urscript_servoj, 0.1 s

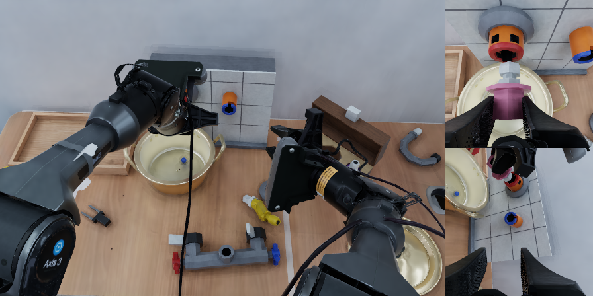R joints -30 72 -27 -85 -55 -16, 314 -103 193, 79 54 -30, 42 -12 90, 35. L joints -19 84 -61 14 39 -25, 369 76 165, 56 -2 -82, -1 -100 1, 29. Camera -133 -41 702, 64 4 -77, 6 -100 0
servoj([-0.5236, 1.2524, -0.4750, -1.4763, -0.9677, -0.2835]) # right
rq_move(157) # right
servoj([-0.3353, 1.4738, -1.0590, 0.2376, 0.6801, -0.4353]) # left
rq_move(176) # left

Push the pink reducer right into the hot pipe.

rq_move(156) # right
servoj([-0.3267, 1.4703, -1.0667, 0.2352, 0.6903, -0.4166]) # left
rq_move(255) # left
